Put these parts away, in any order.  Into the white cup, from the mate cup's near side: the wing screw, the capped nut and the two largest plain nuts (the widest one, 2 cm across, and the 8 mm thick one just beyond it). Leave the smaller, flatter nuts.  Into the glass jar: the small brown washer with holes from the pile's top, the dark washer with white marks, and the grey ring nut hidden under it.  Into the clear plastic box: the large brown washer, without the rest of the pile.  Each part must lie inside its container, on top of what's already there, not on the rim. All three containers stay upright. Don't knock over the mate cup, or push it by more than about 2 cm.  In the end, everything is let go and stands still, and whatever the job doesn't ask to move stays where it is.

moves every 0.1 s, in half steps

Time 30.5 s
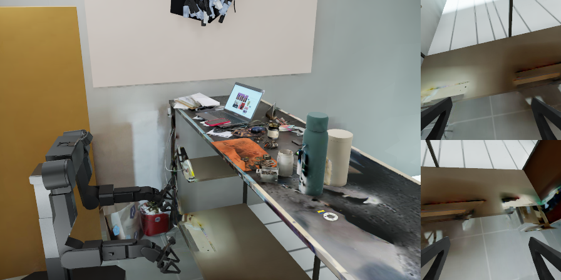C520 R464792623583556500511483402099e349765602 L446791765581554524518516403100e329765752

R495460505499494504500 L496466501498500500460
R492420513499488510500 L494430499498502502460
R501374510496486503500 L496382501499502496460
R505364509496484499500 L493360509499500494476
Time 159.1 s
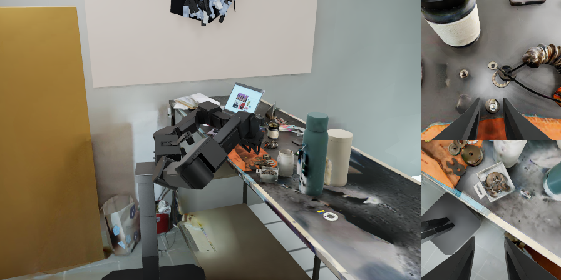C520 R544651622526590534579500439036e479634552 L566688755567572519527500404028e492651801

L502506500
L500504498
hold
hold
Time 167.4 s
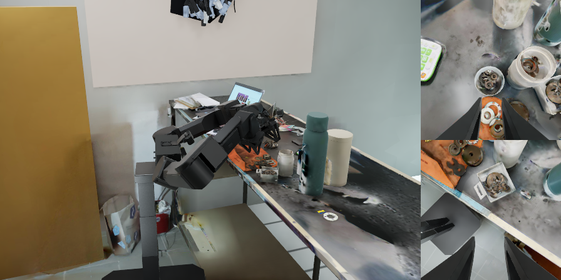C520 R544651622526590534579500439036e479634552 L578659679559574469454499411025e519640762

L497486504
L497486504
L498486502
L498492502
L500496502
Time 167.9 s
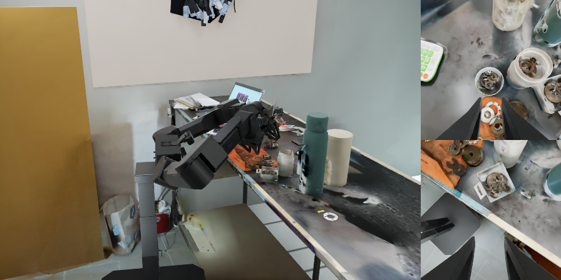C520 R544651622526590534579500439036e479634552 L578657679560574469454500411025e519639761

hold
hold
hold
hold
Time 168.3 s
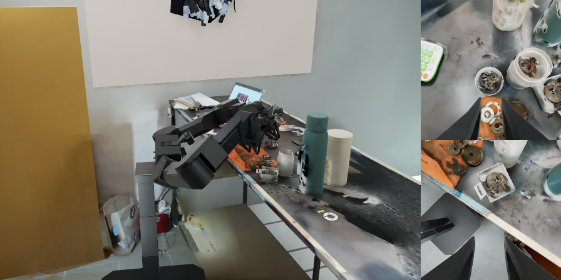C520 R544651622526590534579500439036e479634552 L578657679560574469453500411025e519639761

hold
hold
hold
hold
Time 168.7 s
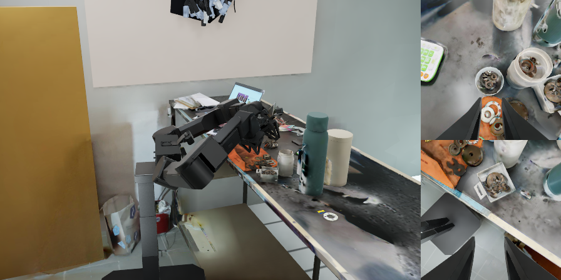C520 R544651622526590534579500439036e479634552 L578657679560574469454500411025e519638762

hold
hold
hold
hold
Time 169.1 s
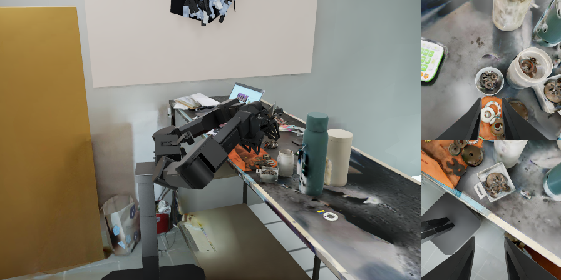C520 R544651622526590534579500439036e479634552 L578657679560574469454500411025e519639762

done
